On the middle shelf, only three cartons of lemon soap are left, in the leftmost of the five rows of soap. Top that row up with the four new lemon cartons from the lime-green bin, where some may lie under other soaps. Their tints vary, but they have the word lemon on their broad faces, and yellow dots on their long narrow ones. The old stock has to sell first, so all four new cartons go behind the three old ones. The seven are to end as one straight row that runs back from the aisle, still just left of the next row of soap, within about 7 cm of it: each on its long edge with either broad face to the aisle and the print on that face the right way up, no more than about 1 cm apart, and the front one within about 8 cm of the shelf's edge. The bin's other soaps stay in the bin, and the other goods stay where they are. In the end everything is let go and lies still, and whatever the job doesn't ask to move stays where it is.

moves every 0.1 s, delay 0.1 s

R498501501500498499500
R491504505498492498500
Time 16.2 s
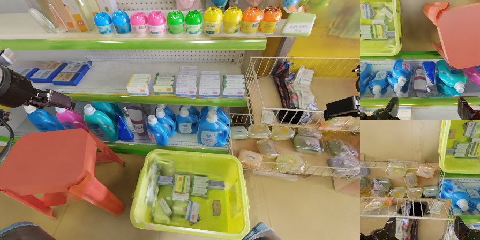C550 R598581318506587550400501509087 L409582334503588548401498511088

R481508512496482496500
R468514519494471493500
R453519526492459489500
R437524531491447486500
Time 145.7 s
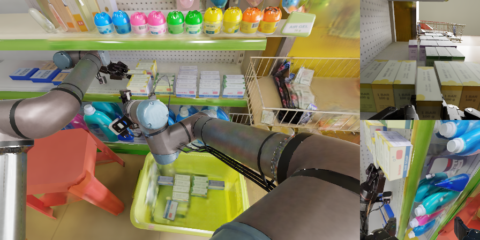C550 R436621369443554562514580442086 L430628438592539492492500400034

R505499499
R505499499
R504500499
R504500499
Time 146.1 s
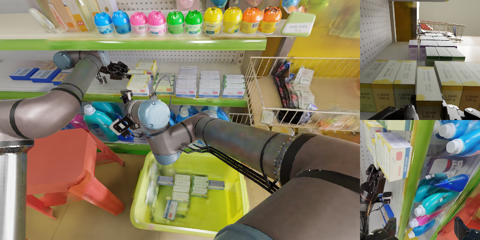C550 R437621369443554562514580442086 L430628438592539492492500400034

R504500499
R504500499
R504499499
R503499499
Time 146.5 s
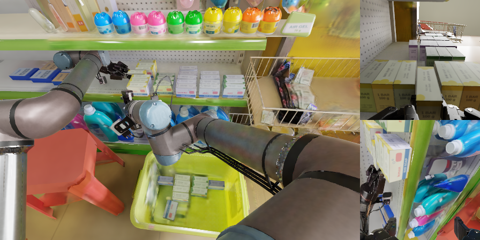C550 R438621369443554562514580442086 L430628438592539492492500400034

R503499500
hold
hold
hold
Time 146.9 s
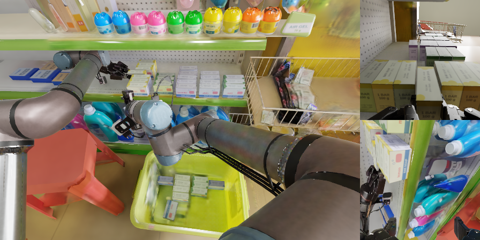C550 R439620369443554562514580442086 L430628438592539492492500400034

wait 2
L500500500500501501514
L500500500500501501514
L497500500500501501514
L495500500500500500514
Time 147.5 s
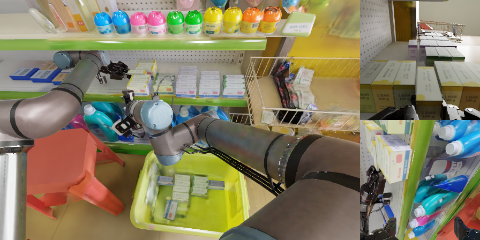C550 R439620369443554562514581442086 L430628438592539492491500400036

L490500500500499500513
L487500501
L482500501
L480500502500498500500
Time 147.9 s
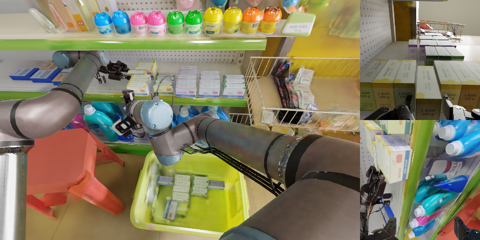C550 R439620369443554562514581442086 L428628438592539492492500400048

L479501502
L479501503
L484501508500497500500
L490502513500496501500
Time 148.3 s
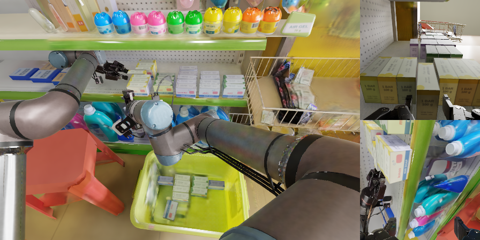C550 R439620369443554562514581442086 L424628439592539493493500400048

L494502517500495501500
L498502520500495501500
L502502520500495501500
L505502519500496501500
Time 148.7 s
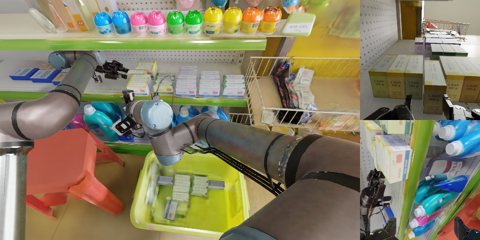C550 R439620369443554562514581442086 L422628443591540497497500400048

L511501513
L516501508
L518500504
L519501501
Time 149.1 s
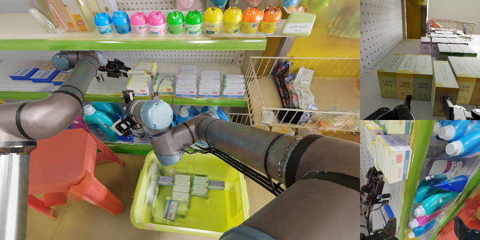C550 R439620369443554562514581442086 L425629446591541499499499400048

L519497500
L519497499
L517497499
L514497499
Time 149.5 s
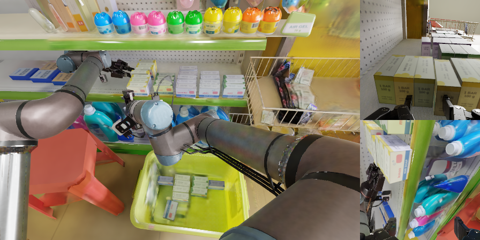C550 R439620369443554562514581442086 L430629446591541499499499400048

L511497499
L508497499
L500494499
L493491500
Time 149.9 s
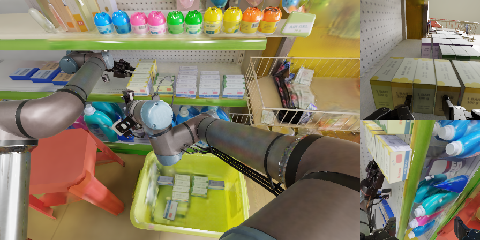C550 R439620369443554562514581442086 L432629446591541499499499400048

L486488501501497500500
L481485502501495500500
L478485502500491500500
L478483502500488500500
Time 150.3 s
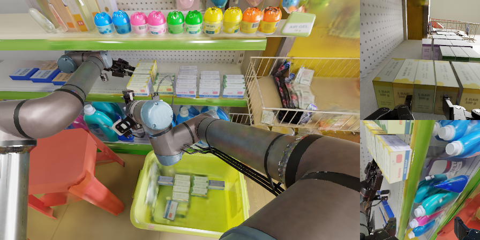C550 R439620369443554562514581442086 L429627446591541501501500400048

L480485502500488500500
L483487501500489500500
L488490500501492500500
L492493500501495500500
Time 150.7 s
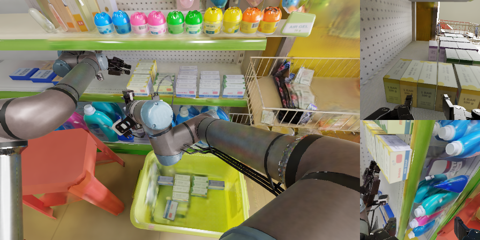C550 R439620369443554562514581442086 L425624446591541510511499401048

L495495500501497500500
L497496500
L498497500
L498497500
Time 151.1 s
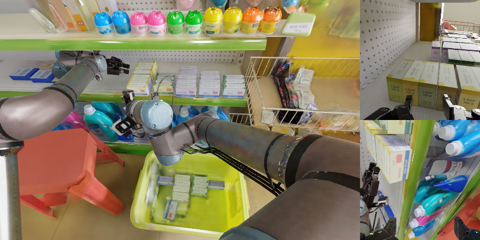C550 R439620369443554562514581442086 L424623446590541512513500401048

L498498500
L498498500
L499499500
hold
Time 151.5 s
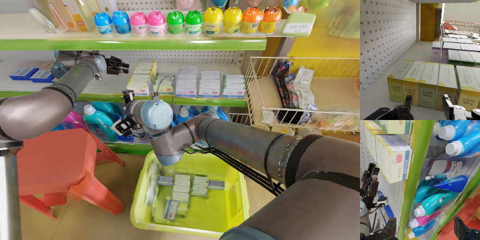C550 R439620369443554562514581442086 L424623446590541512514500401048

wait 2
L498500496
L490498484
L479495467500499500500
L468494446
L460493426
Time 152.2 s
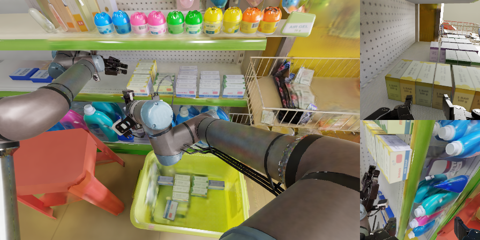C550 R439620369443554562514581442086 L420622442590541513514500401048

L457494409499498500500
L458496398
L463499396500498500500
L470502404
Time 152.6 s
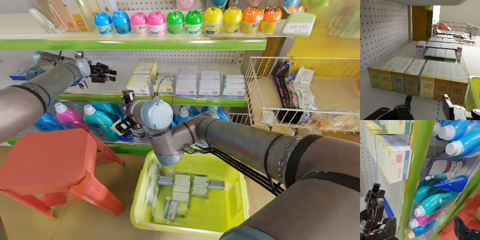C550 R439620369443554562514581442086 L410620420590541514515500401048

L479503423
L487504448
L493503469
L497503483
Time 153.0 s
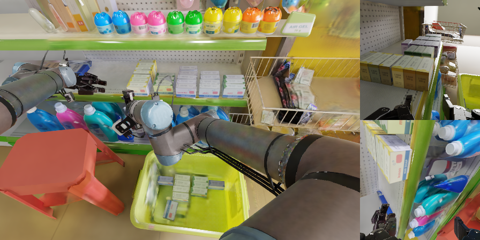C550 R439620369443554562514581442086 L405620403590541515516500401048

L499502492
L500502496
L500501498
hold
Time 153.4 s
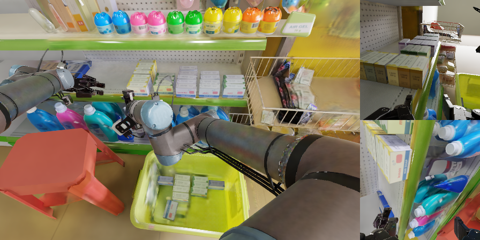C550 R439620369443554562514581442086 L405621401590541515516500401048

hold
hold
hold
hold
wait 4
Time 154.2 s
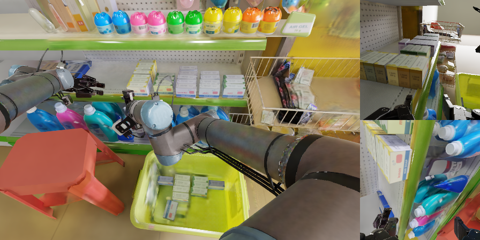C550 R439620369443554562514581442086 L405620401590541515516500401048

hold
hold
hold
hold
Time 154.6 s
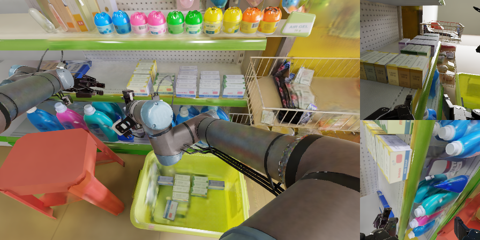C550 R439620369443554562514581442086 L405621401590541515516500401048

hold
hold
hold
hold
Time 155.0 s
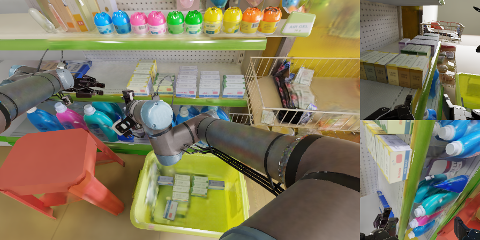C550 R439620369443554562514581442086 L405621401590541515516500401048

done
